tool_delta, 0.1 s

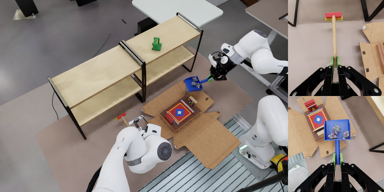R 379 989 755, -55 83 -14, -25 0 97, 15. L -37 1062 422, -34 81 48, 82 0 58, 12. Camera 1150, 0 84 54, 100 0 0

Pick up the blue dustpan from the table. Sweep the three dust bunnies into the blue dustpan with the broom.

R476507486509499487485 L487490527499500500488
